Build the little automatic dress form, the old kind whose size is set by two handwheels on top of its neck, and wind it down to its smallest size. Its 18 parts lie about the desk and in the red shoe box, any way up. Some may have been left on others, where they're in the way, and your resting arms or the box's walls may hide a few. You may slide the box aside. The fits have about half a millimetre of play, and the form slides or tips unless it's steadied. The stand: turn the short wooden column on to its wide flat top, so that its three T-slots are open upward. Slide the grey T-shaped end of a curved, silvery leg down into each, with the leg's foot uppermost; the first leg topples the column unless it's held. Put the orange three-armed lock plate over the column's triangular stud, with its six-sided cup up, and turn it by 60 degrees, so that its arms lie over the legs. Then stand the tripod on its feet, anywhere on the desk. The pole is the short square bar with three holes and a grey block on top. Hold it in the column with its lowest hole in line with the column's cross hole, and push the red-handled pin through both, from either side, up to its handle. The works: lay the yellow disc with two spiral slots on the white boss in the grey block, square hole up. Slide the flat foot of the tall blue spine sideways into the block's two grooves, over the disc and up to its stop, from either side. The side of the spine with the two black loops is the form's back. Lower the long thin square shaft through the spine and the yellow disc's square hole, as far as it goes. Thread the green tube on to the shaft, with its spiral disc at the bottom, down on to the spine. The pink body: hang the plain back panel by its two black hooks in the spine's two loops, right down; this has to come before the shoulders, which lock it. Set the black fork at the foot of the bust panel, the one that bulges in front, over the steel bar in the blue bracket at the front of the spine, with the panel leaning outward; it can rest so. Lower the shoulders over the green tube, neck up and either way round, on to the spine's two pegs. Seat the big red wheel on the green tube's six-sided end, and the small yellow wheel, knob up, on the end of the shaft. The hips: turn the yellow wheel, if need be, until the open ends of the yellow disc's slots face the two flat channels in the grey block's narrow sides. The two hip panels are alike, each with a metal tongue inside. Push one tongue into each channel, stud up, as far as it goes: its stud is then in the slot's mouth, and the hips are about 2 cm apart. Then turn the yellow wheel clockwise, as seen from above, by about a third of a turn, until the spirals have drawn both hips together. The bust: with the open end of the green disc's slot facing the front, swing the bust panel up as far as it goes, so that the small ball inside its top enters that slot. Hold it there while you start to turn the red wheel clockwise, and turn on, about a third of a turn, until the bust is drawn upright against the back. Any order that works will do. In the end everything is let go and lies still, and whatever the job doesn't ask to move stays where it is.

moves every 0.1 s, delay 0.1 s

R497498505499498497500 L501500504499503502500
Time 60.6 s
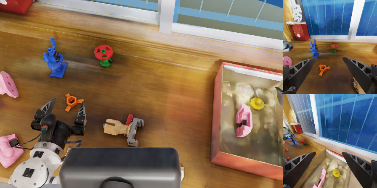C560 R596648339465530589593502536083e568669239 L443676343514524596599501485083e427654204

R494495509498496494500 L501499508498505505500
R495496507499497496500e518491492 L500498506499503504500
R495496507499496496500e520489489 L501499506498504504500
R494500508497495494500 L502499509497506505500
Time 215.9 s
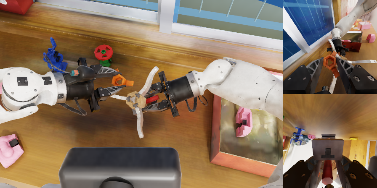C560 R496682344407530479528521406030e589620301 L485654348584542535530520406034e380587280

L507503489
L506503490501501499490
L506502491
L505502491501501499490
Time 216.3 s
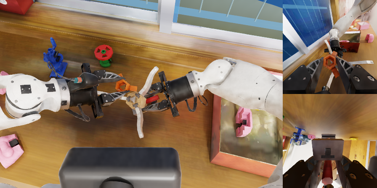C560 R496682344407530479528521406030e589620301 L488655344585540535528521406034e380588280

L505502492
L504502493
L504501494500501499490
L504501494
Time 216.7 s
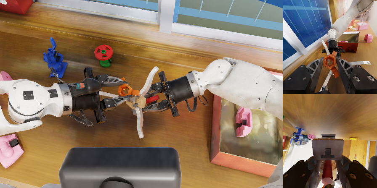C560 R496682344407530479528521406030e589620301 L490656341585539534528522406034e380588280

L503502495
L502501496501501500490
L502502497
L503503498
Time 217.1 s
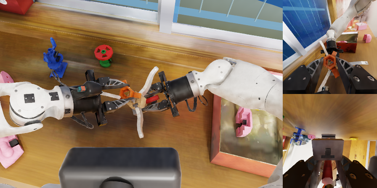C560 R496682344407530479528521406030e589620301 L491656340586539533527522406034e380589281

L503503498
L503502498
L503502498
L503502498
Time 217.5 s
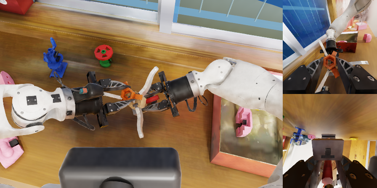C560 R496682344407530479528521406030e589620301 L491658339586539533527522406034e380589282

L503502498
L503503498501501499490
L503503498
L502503500
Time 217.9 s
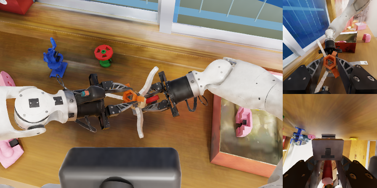C560 R496682344407530479528521406030e589620301 L493659338587538533526522406034e381589284

L502502500
hold
hold
hold
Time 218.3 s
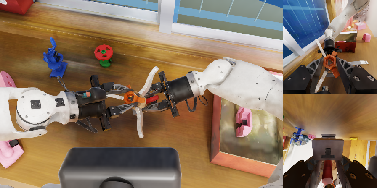C560 R496682344407530479528521406030e589620301 L493660338587538533526523406034e382589285

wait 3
L500500501
L500501501
L499503501500500498490
L499505501
L500506502
L502505502
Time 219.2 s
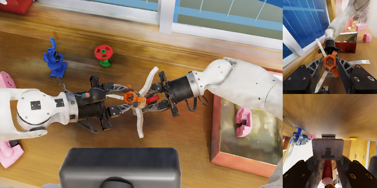C560 R496682344407530479528521406030e589620301 L493661339587536533526522406034e382590286

L501503501
hold
hold
hold
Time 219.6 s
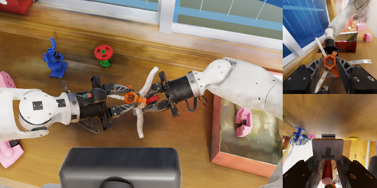C560 R496682344407530479528521406030e589620301 L494662339587536533526522406034e383590287

hold
L500501500
L500503500501500499490
L501504500
L501505501
L502504501
L501505502
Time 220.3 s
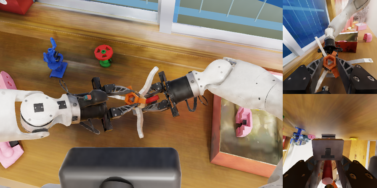C560 R496682344407530479528521406030e589620301 L494664339588535533526523406034e383591289

L501506502
L502506502
L501505502
L500503501
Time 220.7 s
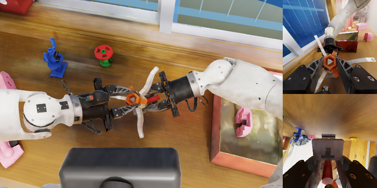C560 R497682344407531480527520406030e589620301 L495665340588535533526523406034e384591291

R499498500 L500502500
R499498500 L500500500
R499498499
R499498499
R499498499
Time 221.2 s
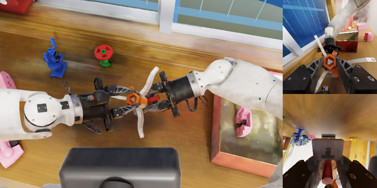C560 R497682344407531480527520406030e589620301 L495666340588535533526523406033e385591291

R499498500 L500501500501503501490
R499499500 L500501500503507502490
R499499500 L500501500505512504490
R498498500 L499501500506516505490
R498498500 L499501501506517506490
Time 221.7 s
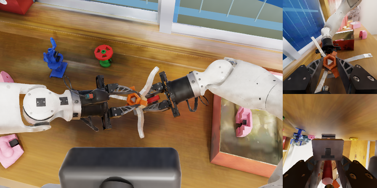C560 R497682344407531480527520406030e590620301 L495666339590536523513528405033e386590293

R498499500 L499501501506516506490
R498499500 L499501501507516506490
R499498500 L499501501507517506490
R499498500 L499501502507517506490
